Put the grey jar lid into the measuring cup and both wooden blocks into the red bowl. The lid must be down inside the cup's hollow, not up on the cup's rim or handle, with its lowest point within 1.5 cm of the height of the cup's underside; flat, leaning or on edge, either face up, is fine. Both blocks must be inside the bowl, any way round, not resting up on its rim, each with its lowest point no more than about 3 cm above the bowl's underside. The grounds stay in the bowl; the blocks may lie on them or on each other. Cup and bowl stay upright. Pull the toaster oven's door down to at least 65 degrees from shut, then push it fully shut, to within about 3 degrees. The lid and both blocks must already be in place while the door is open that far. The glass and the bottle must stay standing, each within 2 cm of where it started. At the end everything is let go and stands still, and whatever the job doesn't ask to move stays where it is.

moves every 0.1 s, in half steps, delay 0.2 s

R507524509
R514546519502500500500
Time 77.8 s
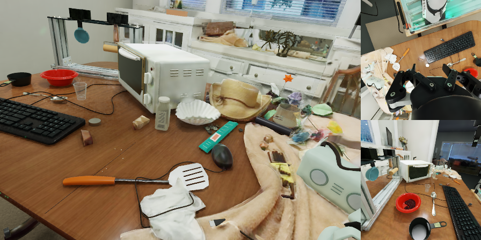C527 R419495374502599485426511567087e338424295

R526588536506500499493
R535622549508500501493
R540646556510502503489
R542658562510502503495
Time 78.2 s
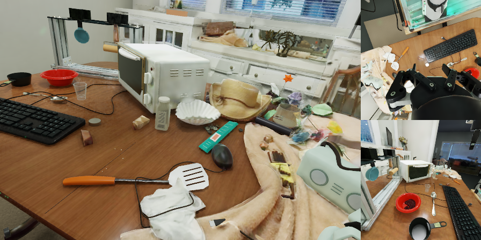C527 R422504378503599487426511566080e341423298

R543662564510504503491
R543660566510504503500
R543660568511504505491
R545660570511502505495
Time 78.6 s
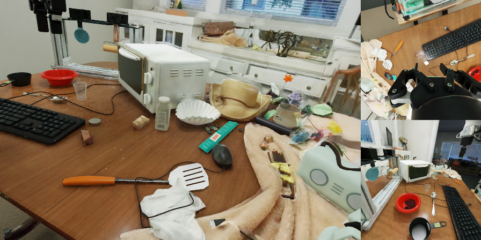C527 R428528386502600492426507566070e351419309

R547660568510502503492
R547664566508500503500
R544662558508500503494
R541662552506500501500
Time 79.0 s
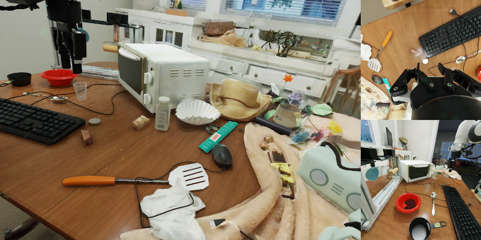C527 R434551395501600497427503568060e365419326

R536638541
R529614529
R522570524
R516534521
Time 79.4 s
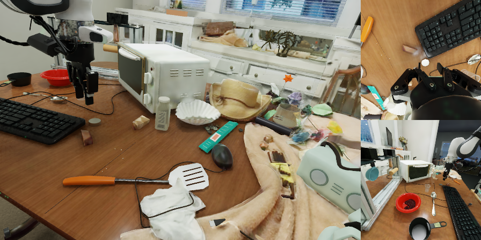C527 R437573399500600499427501569058e378423342

R512508519
R510496517
R508492515
R505494514
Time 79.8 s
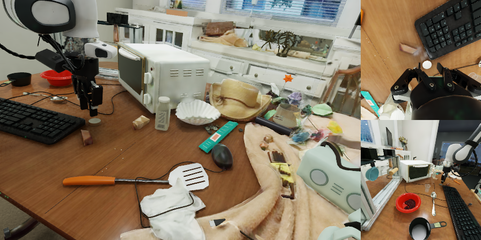C527 R438578400500600498427501569058e382427348

R503496510
R501498506
hold
hold
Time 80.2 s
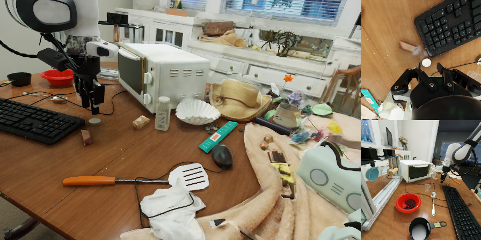C527 R439577401500600500427500568058e382427348

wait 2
R506520501
R515538505
R513554505
R512566503
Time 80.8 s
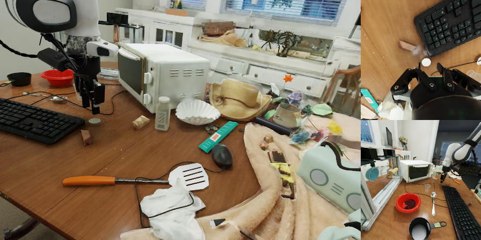C527 R439578402501600500427500568058e383428350

R510556501
R508540501
R508522501
R508510501
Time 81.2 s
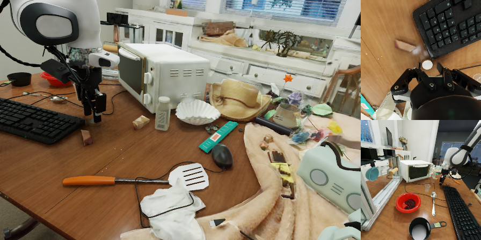C527 R440586402500600500427501568058e387431354

R506504501
R506504499
R506504499
R506506497
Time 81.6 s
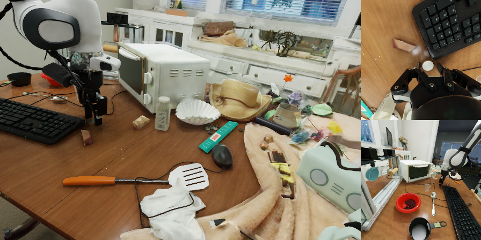C527 R440587402501600500427501568058e388432355

R504506498500500502491
R504506500500500502491
R502504500500500502460
R500504500500500500460
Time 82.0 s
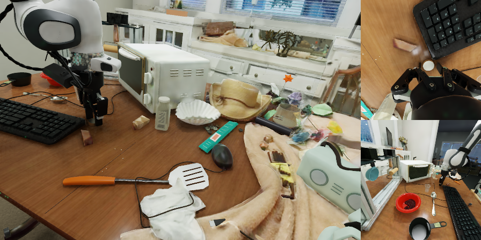C527 R441588402500600500427500568048e388432355

R500502500500500500460
R498500500500500500462
R498464500500498500463
R498426500500496500463
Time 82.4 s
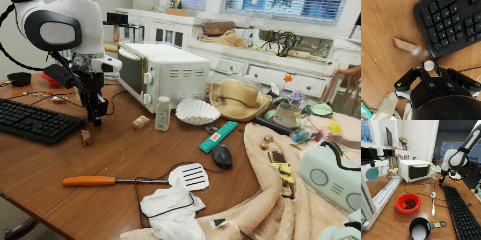C527 R441588402500600500427500568037e388432355

R477380512500484500490
R452342521498470502490
R406356543498462500490
R367388561498460500490
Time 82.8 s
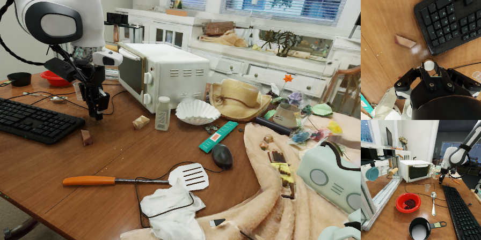C527 R441579406500600501423499564037e384429351

R338434570496462500490
R326470571494464501490
R330488571494466499490
R338492570494468499490
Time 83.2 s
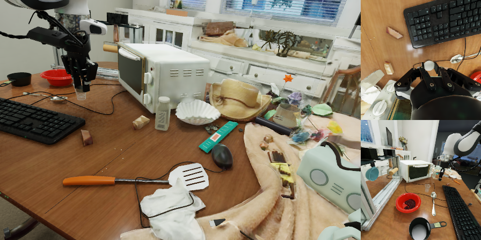C527 R421566420499600503411498546037e374423345

R346492571494470497490
R351492577494470497490
R356494585494470497490
R356496591494470497490
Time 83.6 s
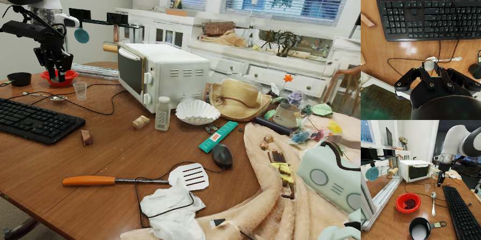C527 R395565433499600503404498529037e368423348

R358500592494470497490
R359502594494470497490
R359504596494472497490
R359506598493472495490
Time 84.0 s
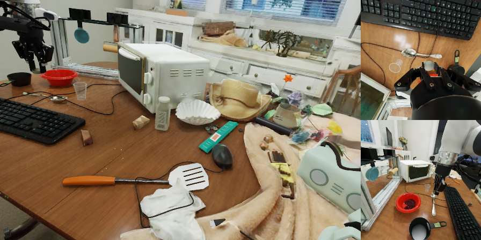C527 R371564448498600503401498511037e365426354

R363514598493474495490
R367524600493472495490
R401544578493478495490
R434558561493484493490
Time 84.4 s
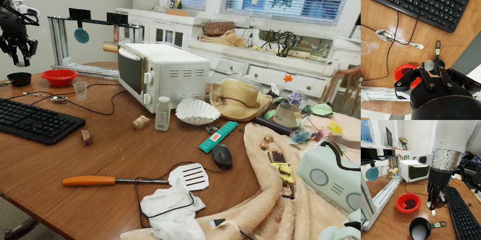C527 R348564462497600503400497494037e362431364

R473550535493492493490
R496532519493498493490
R509512509495502492490
R512498503497502492490
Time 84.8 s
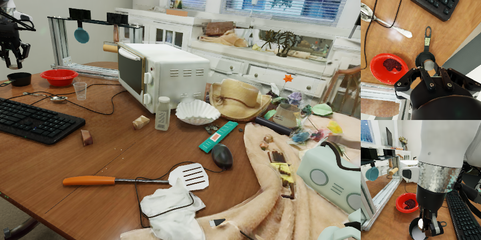C527 R338572469496600501401496486037e361437373

R514494499497502490490
R514494495497502490490
R512494495497502492490
R508496495
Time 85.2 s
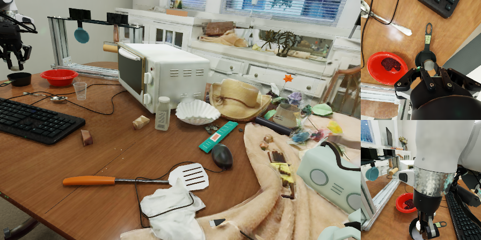C527 R338572470497600501401498486037e361439375

R504496496
R502496496
R502496496
R502496496
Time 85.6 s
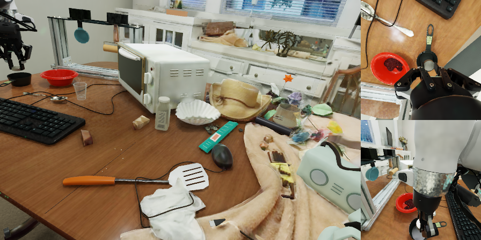C527 R339572470500600500401500487037e360439375

R502496498
R502496496
R500498496
hold
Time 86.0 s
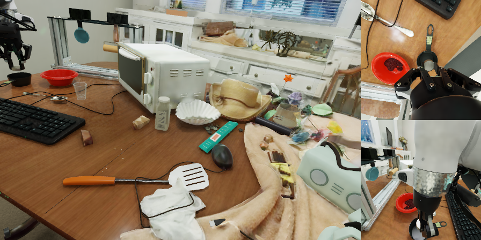C527 R339572470500600500401500487037e360439375

R500500496
R500502496
R500502496
R500518496
R500532498
R500546500
